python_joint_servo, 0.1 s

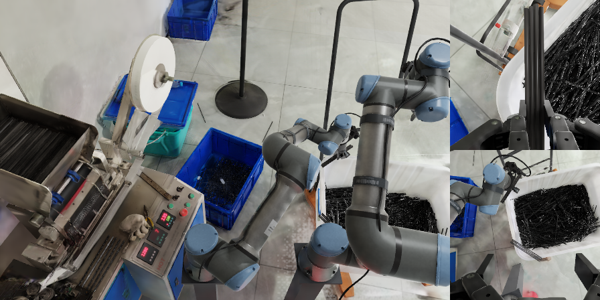R joints -102 -65 -87 -102 88 7, 301 -429 1202, 26 -9 -96, -34 -94 0, 88. L joints -128 -159 -50 -49 87 15, 613 -441 580, 12 -17 -98, -80 -59 0, 21. Camera -537 137 2062, 63 0 -78, 0 -100 0
right.servo_j([-1.777, -1.139, -1.520, -1.776, 1.538, 0.122])
right.gripper.move(0.088)
left.servo_j([-2.230, -2.782, -0.870, -0.856, 1.517, 0.256])
left.gripper.move(0.021)

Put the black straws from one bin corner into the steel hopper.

left.servo_j([-2.230, -2.778, -0.869, -0.857, 1.517, 0.256])
left.gripper.move(0.000)
